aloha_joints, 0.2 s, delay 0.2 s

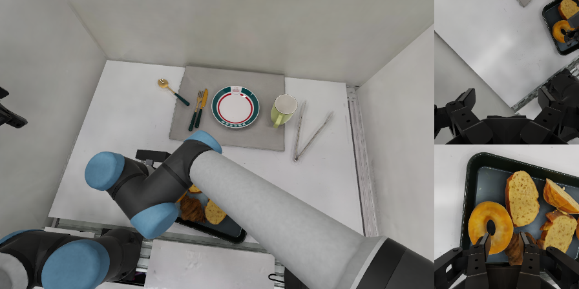R joints -125 -71 107 -115 -102 58, 225 153 103, 5 -26 -96, -4 -96 26, 40. L joints -181 -114 103 -77 -90 40, 305 438 407, -1 -1 -100, -65 -76 1, 85. Camera 151 1 765, 34 4 -94, 12 -99 0
[-3.151, -1.998, 1.791, -1.349, -1.578, 0.699, 1.00, -2.189, -1.243, 1.874, -2.012, -1.772, 1.007, 0.47]

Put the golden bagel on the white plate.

[-3.151, -1.998, 1.791, -1.349, -1.578, 0.699, 1.00, -2.194, -1.223, 1.901, -2.057, -1.771, 1.013, 0.47]
